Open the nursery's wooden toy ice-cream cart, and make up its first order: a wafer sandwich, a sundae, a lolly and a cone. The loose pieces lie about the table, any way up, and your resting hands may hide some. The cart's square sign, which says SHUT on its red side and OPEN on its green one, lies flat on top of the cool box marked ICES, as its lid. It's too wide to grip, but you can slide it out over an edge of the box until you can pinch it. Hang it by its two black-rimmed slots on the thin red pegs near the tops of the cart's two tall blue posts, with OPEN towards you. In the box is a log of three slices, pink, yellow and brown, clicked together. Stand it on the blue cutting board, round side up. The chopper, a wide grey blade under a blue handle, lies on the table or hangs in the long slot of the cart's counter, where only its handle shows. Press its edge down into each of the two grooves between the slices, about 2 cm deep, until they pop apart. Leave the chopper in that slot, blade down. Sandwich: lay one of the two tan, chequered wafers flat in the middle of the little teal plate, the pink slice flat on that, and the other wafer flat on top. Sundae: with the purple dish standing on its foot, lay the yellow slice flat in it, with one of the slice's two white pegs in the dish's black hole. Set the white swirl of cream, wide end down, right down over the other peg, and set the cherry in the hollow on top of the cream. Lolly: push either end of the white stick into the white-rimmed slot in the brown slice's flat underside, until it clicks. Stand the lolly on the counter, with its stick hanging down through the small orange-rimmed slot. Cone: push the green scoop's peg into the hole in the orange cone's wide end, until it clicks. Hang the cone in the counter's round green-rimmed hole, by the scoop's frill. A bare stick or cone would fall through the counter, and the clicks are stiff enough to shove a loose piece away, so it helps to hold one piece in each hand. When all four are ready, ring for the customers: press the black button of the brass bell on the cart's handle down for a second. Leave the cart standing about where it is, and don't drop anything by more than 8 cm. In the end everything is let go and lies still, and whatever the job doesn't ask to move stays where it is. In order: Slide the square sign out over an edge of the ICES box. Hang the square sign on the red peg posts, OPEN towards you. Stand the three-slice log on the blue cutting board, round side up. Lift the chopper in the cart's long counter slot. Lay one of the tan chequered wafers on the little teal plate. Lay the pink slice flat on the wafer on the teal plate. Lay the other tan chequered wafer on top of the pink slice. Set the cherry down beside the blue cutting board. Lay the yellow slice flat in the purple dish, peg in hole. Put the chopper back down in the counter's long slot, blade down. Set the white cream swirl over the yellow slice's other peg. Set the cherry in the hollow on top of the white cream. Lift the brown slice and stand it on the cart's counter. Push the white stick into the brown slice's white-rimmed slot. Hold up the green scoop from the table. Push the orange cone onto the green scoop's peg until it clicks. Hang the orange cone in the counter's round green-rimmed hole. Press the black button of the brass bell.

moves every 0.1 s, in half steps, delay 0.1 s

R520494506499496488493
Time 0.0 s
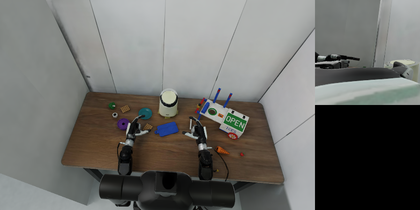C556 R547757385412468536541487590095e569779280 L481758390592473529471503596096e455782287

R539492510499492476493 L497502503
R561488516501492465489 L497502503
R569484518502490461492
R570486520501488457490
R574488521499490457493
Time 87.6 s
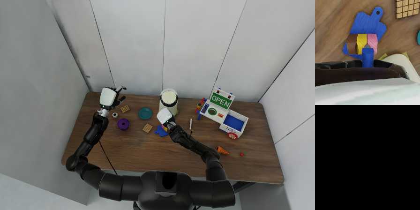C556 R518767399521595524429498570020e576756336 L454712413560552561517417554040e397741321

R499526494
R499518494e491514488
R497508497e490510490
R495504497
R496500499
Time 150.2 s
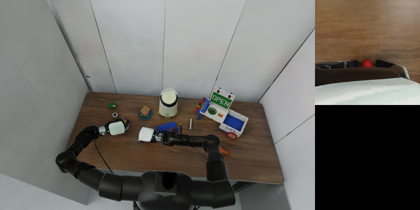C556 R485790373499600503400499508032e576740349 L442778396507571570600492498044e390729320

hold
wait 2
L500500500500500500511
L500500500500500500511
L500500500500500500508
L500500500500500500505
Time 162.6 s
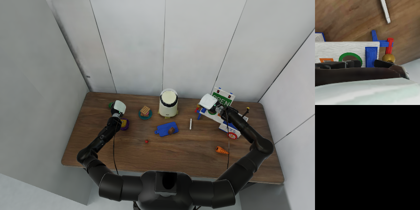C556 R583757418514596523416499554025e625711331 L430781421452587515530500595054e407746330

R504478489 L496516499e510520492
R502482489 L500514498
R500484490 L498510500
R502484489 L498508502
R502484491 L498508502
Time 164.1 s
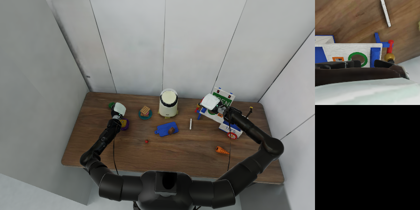C556 R583749412514596524416499554025e629701327 L429787421452587514530501595036e410750328

hold
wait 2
L492474500499498494490
L485448499498498490490
L483456496499494478490
L481472496500492469490
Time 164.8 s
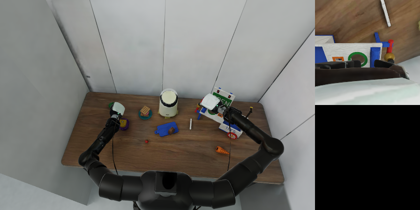C556 R583749413514596524416499554025e629701327 L428783420457590511529502596036e408749328

L484492491496490464490
L481500488494490464490
L479500488494490464490
L479500488496488464490
L479500488496488464490
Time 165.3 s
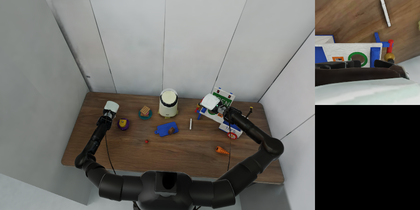C556 R583749413514596524416499554025e629701327 L425780418486599505521498598036e405748325

L481502486494490464490
L479500486494490464490
L479498488496488464490
L479500488496488464490
L481502488494488464490
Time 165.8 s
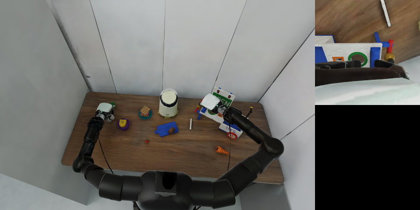C556 R583749413514596524416499554025e629701327 L422780415518598500512498599036e403748321

L481502488494488464490
L481502488494488464490
L481504486494490462490
L481504486493490465490
L484504491495492478490
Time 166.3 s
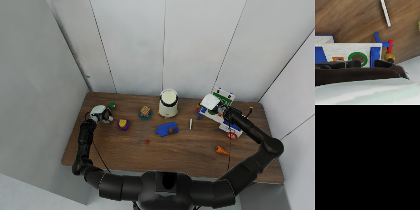C556 R583749413514596524416499554025e629701327 L418780413549587498503500600036e402750318

L488502490495492478490
L492500490496492470490
L490500492497494478490
L490504492496494482490
L494502493498496480490
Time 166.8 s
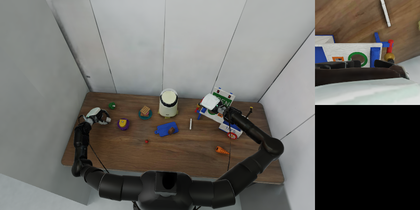C556 R583749413514596524416499554025e629701327 L415780410564577499497504600036e402750317

L497500497499496486490
L496502499
hold
hold
L502496502
L502496502
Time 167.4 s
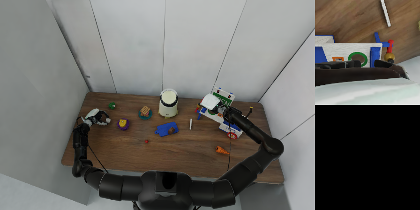C556 R583749413514596524416499554025e629701327 L414780410569572499496505600036e402751317

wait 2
L502506502500500498490
L505510503501500496490
L505514505501500494490
L505510505
L503508505
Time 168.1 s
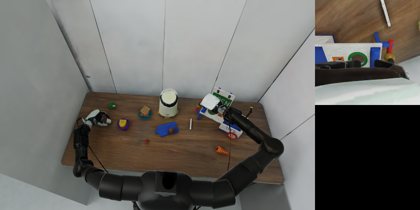C556 R583749413514596524416499554025e629701327 L414783409572570499496506600036e403751317

L503508505502502498490
L503508503
L501504504502500500519
L500504502500500500519
L500502502500500500515
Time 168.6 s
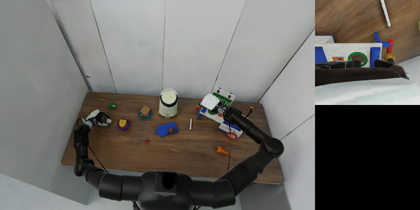C556 R583749413514596524416499554025e629701327 L415784410573568499496505600038e404752318

L500502502500500502505
hold
hold
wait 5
L500500498500500510507
L497502497499500523507
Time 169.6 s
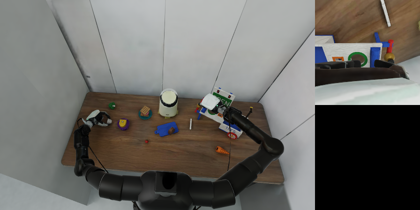C556 R583749413514596524416499554025e629701327 L415784410572569499496505600042e404752318

L499500496499500533508
L501502496498500537507
L503500495498500537505
L505500495498502537500
L505500495498502537500
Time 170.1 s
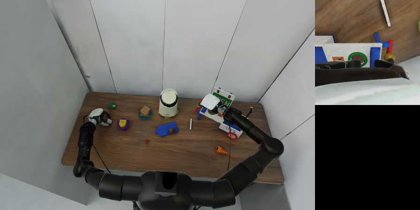C556 R583749413514596524416499554026e629701327 L416785411549587499494504600047e403752317

L505498497497502535500
L508498498499500535500
L508500498498500537500
L510498500497502535500
L513498501497502535500
